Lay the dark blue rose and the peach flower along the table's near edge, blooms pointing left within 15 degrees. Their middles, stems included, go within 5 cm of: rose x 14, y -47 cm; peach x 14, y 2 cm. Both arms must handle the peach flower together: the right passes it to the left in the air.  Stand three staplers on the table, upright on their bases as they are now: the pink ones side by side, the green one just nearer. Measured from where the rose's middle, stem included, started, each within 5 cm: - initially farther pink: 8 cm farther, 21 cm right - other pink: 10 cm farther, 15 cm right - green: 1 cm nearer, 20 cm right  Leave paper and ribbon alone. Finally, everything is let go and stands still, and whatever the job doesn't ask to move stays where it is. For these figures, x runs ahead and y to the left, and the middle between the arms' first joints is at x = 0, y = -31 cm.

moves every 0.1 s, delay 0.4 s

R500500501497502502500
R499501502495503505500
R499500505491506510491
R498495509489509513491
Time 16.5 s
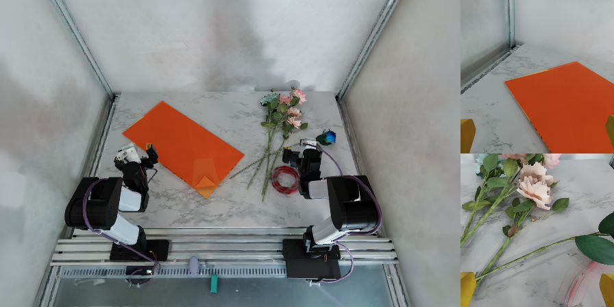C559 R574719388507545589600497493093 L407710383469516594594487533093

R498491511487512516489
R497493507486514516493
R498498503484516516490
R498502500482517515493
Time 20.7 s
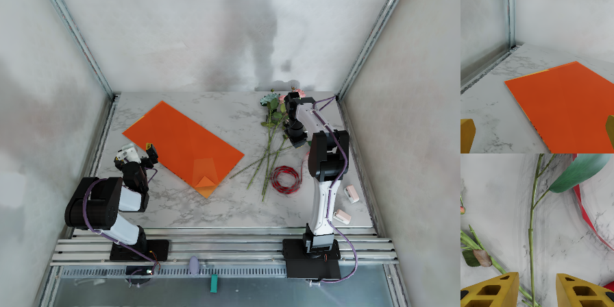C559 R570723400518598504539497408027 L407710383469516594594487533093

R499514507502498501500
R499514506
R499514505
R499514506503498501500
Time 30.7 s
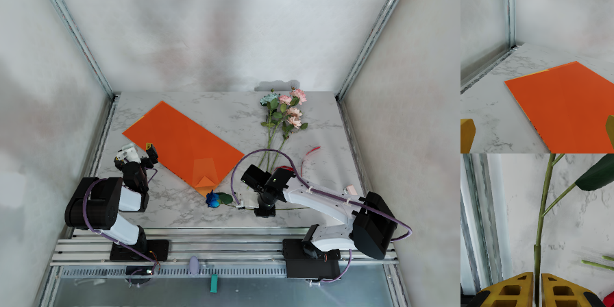C559 R531718323490600499498501600005 L407710383469516594594487533093

R486516499499497508496
R486512499499497508496
R486509499499497508496
R487509498499497507496
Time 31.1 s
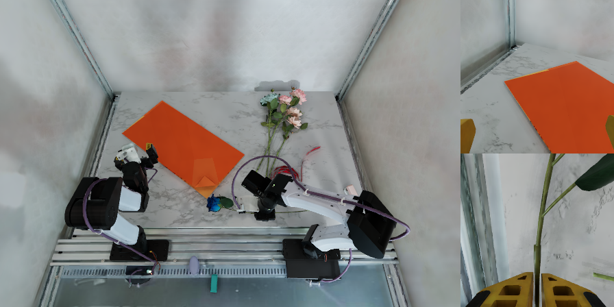C559 R531725323490599500497500600005 L407710383469516594594487533093

R488510498498497507496
R489511497498497506496
R489510497498497506496
R490507497498497506496
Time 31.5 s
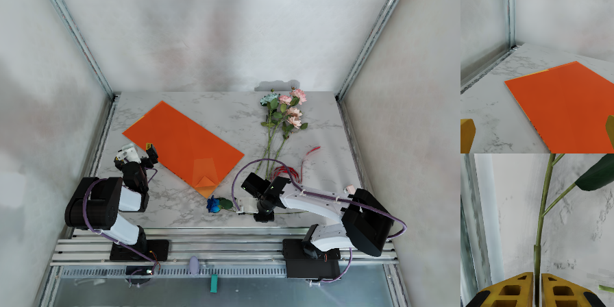C559 R530728323489599500497499600005 L407710383469516594594487533093

R491506496498497506496
R493505495497497505496
R493504495497497505496
R493504495497497504496
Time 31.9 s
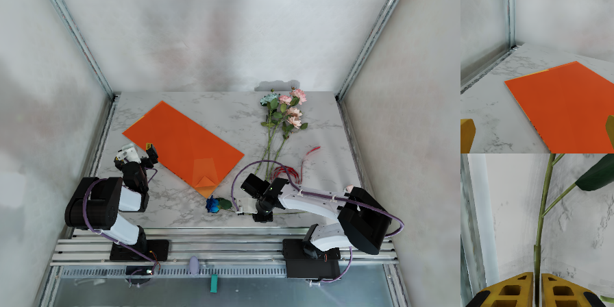C559 R529730323488599501497499600005 L407710383469516594594487533093

R493504495497497504496
R494503495497497504496
R496501496498498503496
R498500498
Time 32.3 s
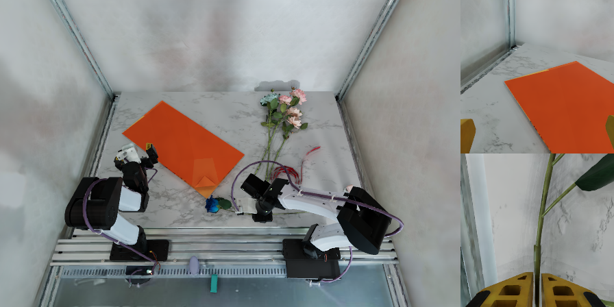C559 R529731324486599501497499600005 L407710383469516594594487533093

hold
hold
hold
hold
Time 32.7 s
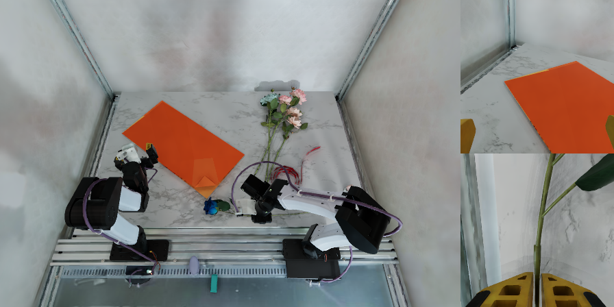C559 R528732322484599498495501600005 L407710383469516594594487533093

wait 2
R499499501501501500520
R499499501501500500520
R500499501501501500515
hold
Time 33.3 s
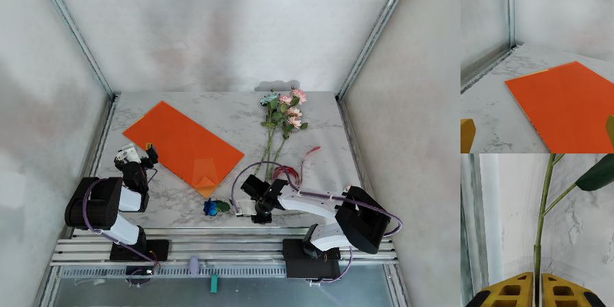C559 R528732322483599497494502600005 L407710383469516594594487533093

hold
hold
R500491501
R500483501
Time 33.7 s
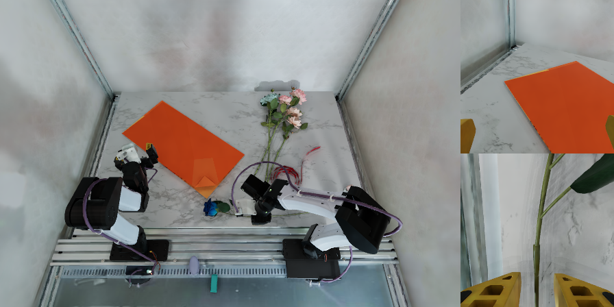C559 R527732322483598498494501600023 L407710383469516594594487533093

R500467501
R499453502
R496454490499508498500
R495464477497516495500
R494481465495523492506
R494491465495529492506
R492494469496533493507
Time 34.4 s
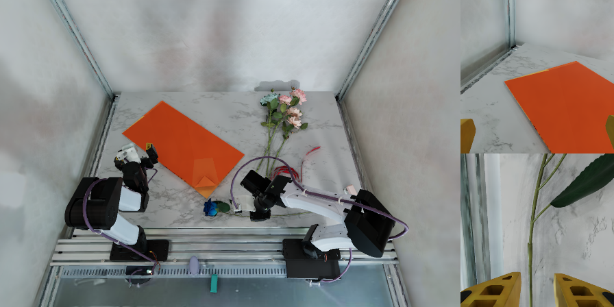C559 R525723324479598501495498600023 L407710383469516594594487533093

R489496473497535493500
R486497474498536494505
R485499475499536494500
R486499475500537494505
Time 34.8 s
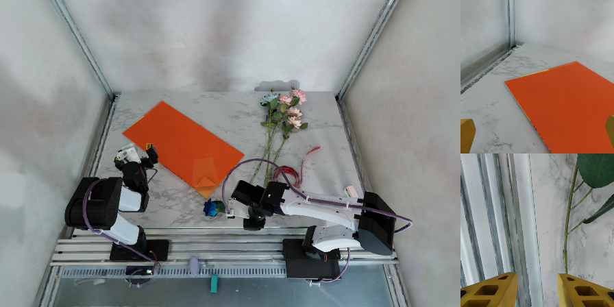C559 R520717313482598499509502600030 L407710383469516594594487533093

R485498476501537495500
R485498476502537495505
R485498476502536495500
R486499476503536495505
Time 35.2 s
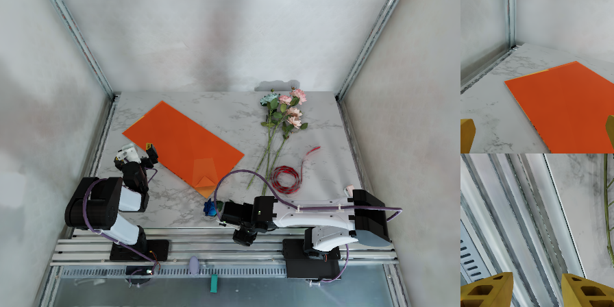C559 R513717302486599501536505593036 L407710383469516594594487533093

R486499476503536496500
R488499477504535496505
R488499477504535496500
R488500477505535495505
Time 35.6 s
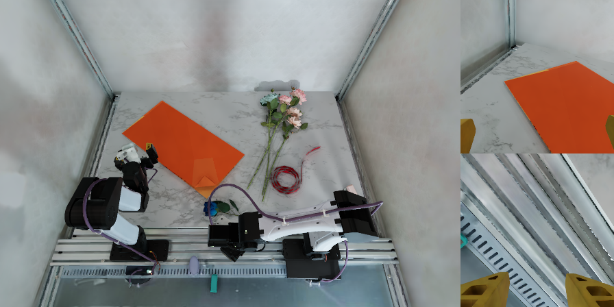C559 R506717291489599503562505578042 L407710383469516594594487533093

R488500477505534495500
R490501478506534495505
R493501481506532495500
R499501489507525495500
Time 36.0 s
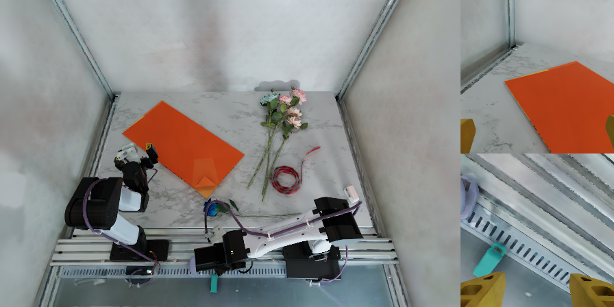C559 R499717280491599505582505556048 L407710383469516594594487533093

R501503493507522494500
R503504496507519494500
R502505496507516494500
R504506497507513494500
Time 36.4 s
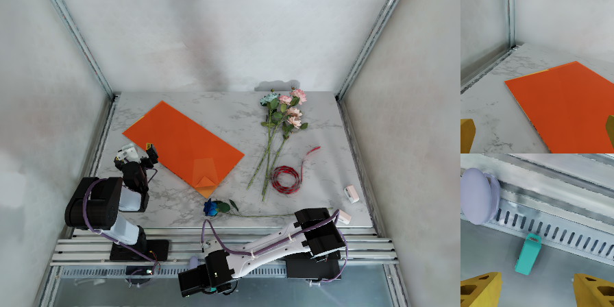C559 R491718270493599507595505531053 L407710383469516594594487533093

R505505499507511494500
R507503502507509495500
R508505504507507495500
R508507504507505494500
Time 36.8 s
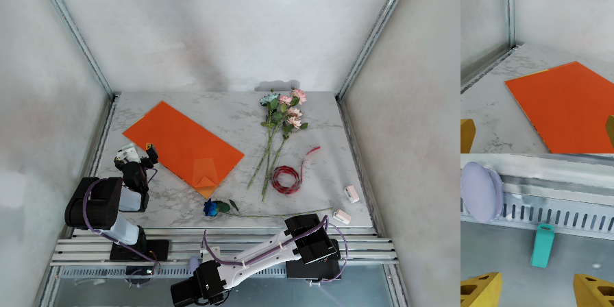C559 R488719266495599508599504514053 L407710383469516594594487533093

R507509504507504494500
R506509504507504494500
R507506505507503495500
R506503505506502496500
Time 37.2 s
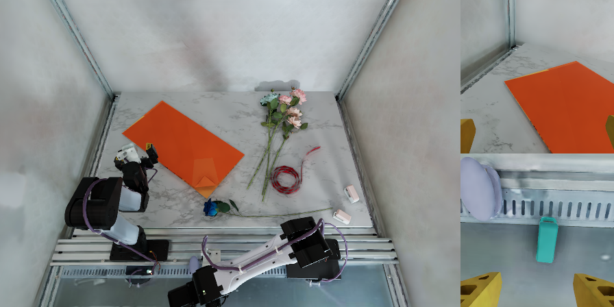C559 R487719264495599509600504506053 L407710383469516594594487533093

R506502505506501496500
R506502506506500496500
R506502506506500495500
R506502506506500495500
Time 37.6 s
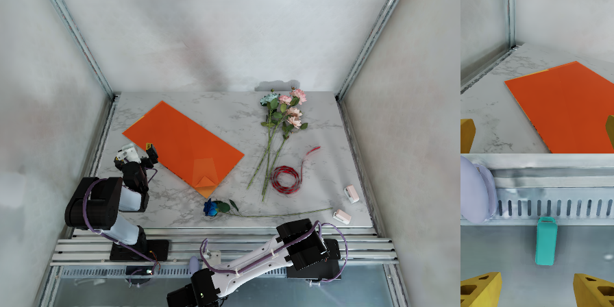C559 R487721263497599510600503503053 L407710383469516594594487533093

R507502505505500495500
R508501505504500496500
R506500504503500497500
R503500502
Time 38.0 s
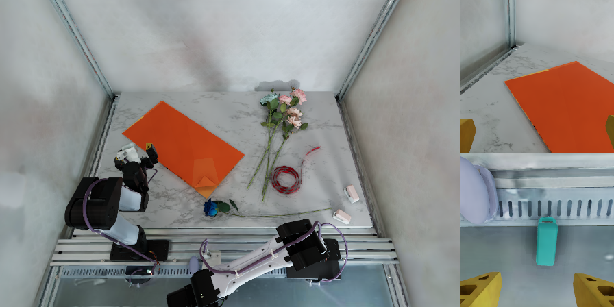C559 R487722263497599511600503502053 L407710383469516594594487533093

hold
hold
hold
hold
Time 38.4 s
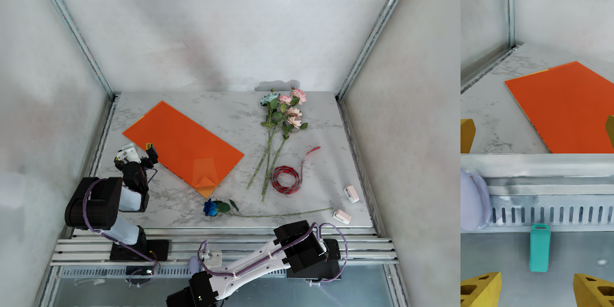C559 R488722265501599516600499502053 L407710383469516594594487533093

R500509500
R500518501
R500518501
R499523501499501501493
R496522501498501502493
R495522501498501503495
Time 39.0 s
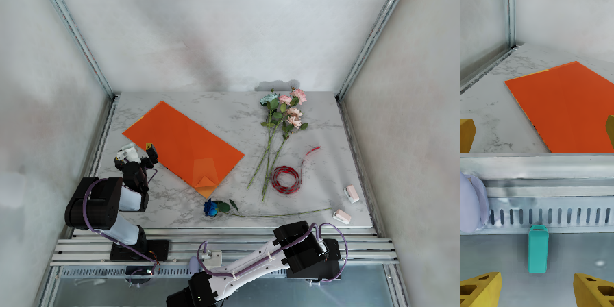C559 R489722265501599516600498502053 L407710383469516594594487533093

R495520501498501503500
R495518501498501503500
R494515501498501503500
R495515501498501503500
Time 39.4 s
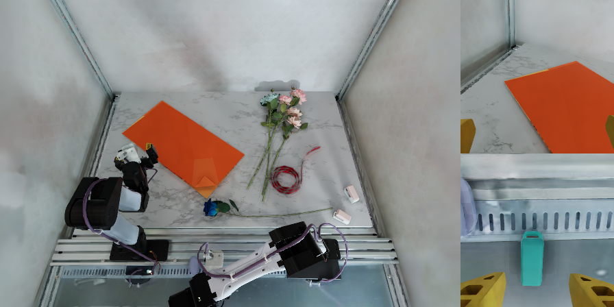C559 R490727265503598517600496502047 L407710383469516594594487533093

R495515502498501503500
R496516502498501502500
R496514502
R496512502
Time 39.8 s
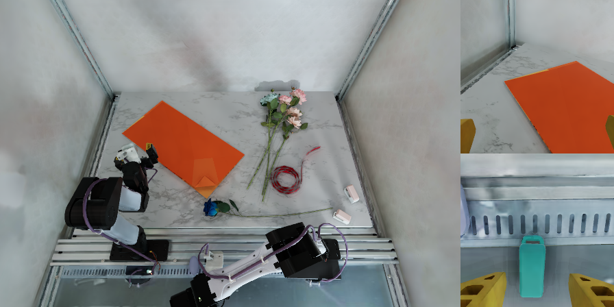C559 R490730265503599517600497502046 L407710383469516594594487533093

R497509502
R497508502
R497507501
R498507501
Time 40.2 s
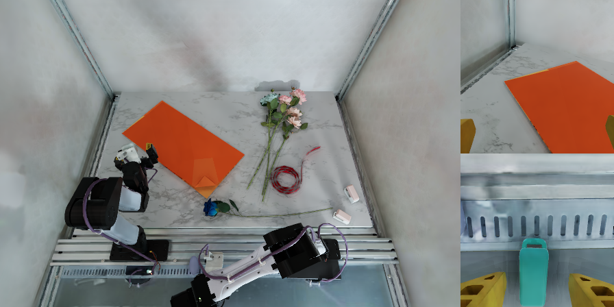C559 R489733265502599517600497502046 L407710383469516594594487533093

R498506501
R498504501
R497502501
hold
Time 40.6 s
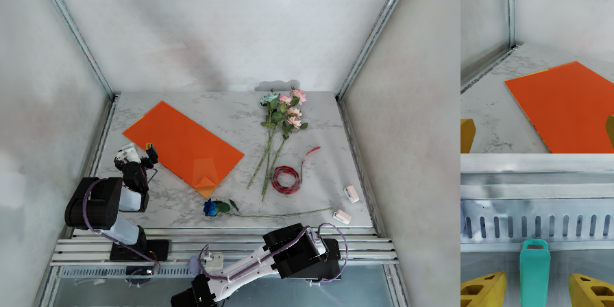C559 R489734265502599517600498502046 L407710383469516594594487533093

hold
hold
R502500499
hold
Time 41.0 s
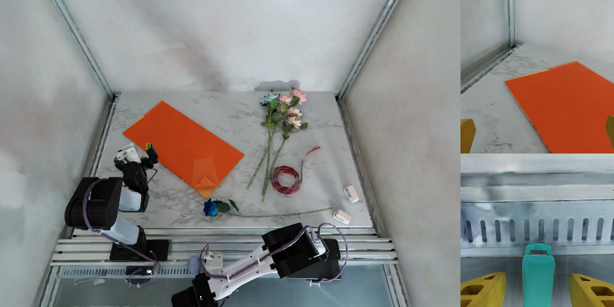C559 R489735266500599516600499501046 L407710383469516594594487533093

hold
hold
R501500500501500500460
R501500500501500500460
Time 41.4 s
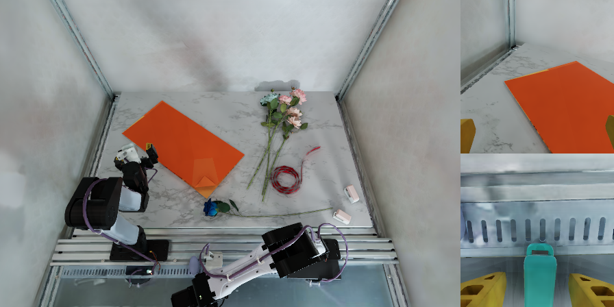C559 R488735265500599515600499501046 L407710383469516594594487533093

R501500500501500500475
R501500500501500500482
R501500501501500500481
R501500501501500500482
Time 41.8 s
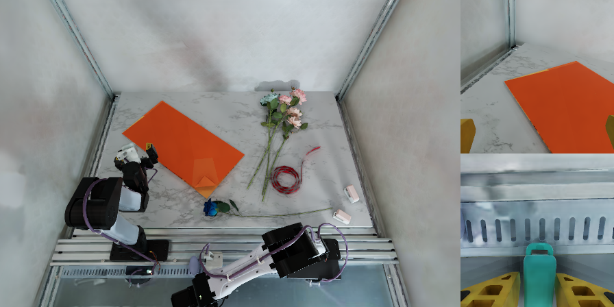C559 R488735265501599515600499501022 L407710383469516594594487533093

R501495501
R501490501
R501481501
R501472502
R503454507
R503438512
R509444524500501502490
R515455536499502503490
R515470533
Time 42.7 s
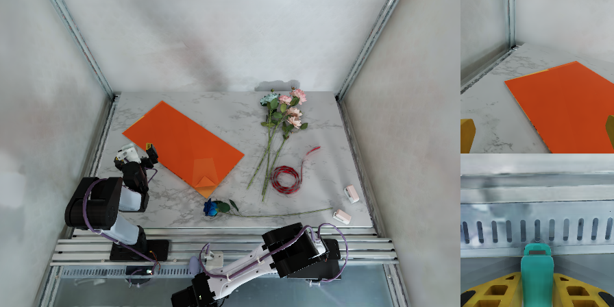C559 R489734266503599516600497501019 L407710383469516594594487533093

R520482535
R519486534501500500490
R515486526
R511483530500500505490
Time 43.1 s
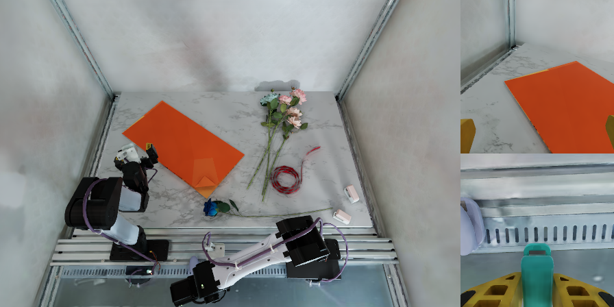C559 R491723272501599515600499499019 L407710383469516594594487533093

R511483532500499506490
R509485527500499506490
R507484530500500507490
R507486531500499507490
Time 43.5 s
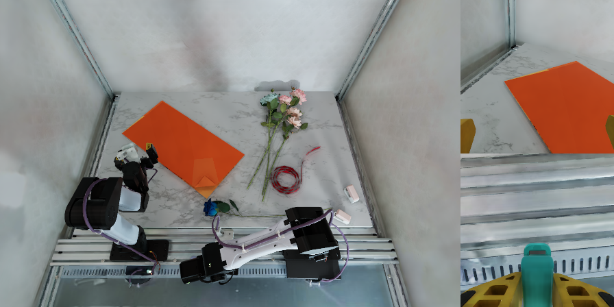C559 R498723282507599515600494496019 L407710383469516594594487533093

R506487527500499507490
R508486530501500507490
R508487531501499508490
R506487526501499507490
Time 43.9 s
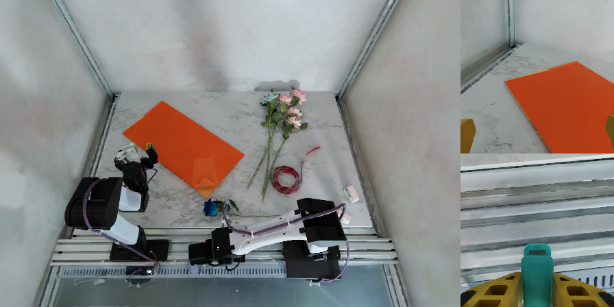C559 R503722291508599514600493495019 L407710383469516594594487533093

R508487530502499507490
R509487531502499507490
R508489526502499507490
R511488530502499507490
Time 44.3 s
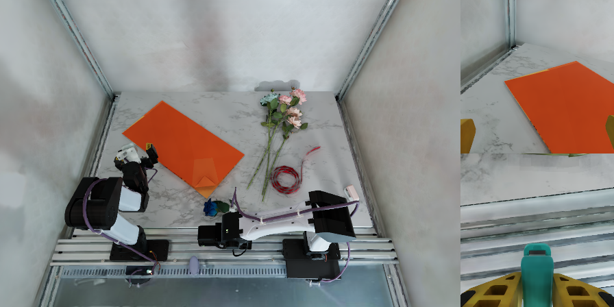C559 R509722300508599513599493492019 L407710383469516594594487533093

R511488532503498507490
R508489527503498507490
R510489529503498507490
R513489531503498507490
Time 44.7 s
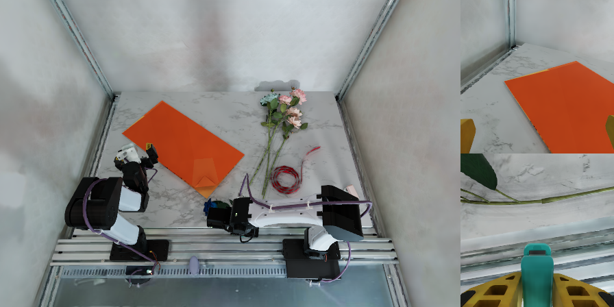C559 R515722308509599512599493489019 L407710383469516594594487533093

R510489527503499506490
R512489529503499506490
R513490530504498506490
R511490526504498506490
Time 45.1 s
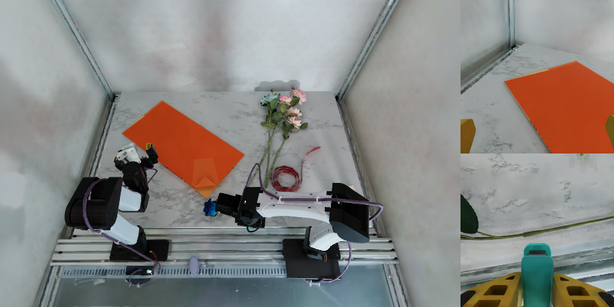C559 R521721316508599511599493488019 L407710383469516594594487533093

R513489528504498507490
R514489531504497507490
R511490526504498506490
R513490527504498506490
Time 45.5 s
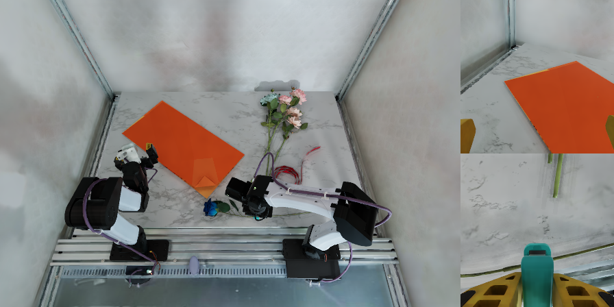C559 R528721324509599510599493485019 L407710383469516594594487533093

R514490529504497506490
R511490526505498507490
R514490528505497507490
R516490529505497507490
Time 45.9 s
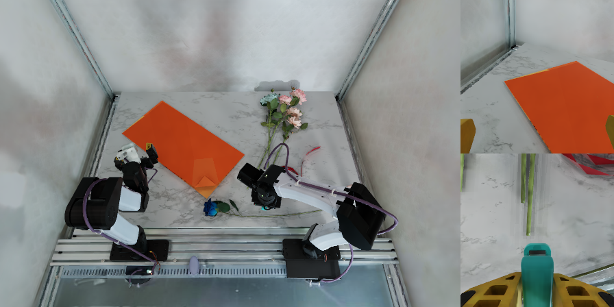C559 R535721332509599510598493483019 L407710383469516594594487533093

R512490526506497507490
R514489528506497506490
R516489530506496506490
R512489528506498506490
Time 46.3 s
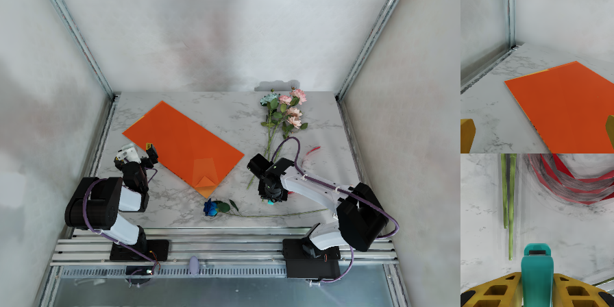C559 R542721339509599509598493481020 L407710383469516594594487533093

R515489531507498505490
R516489534507497505490
R512489532507498505490
R515488536508498505490
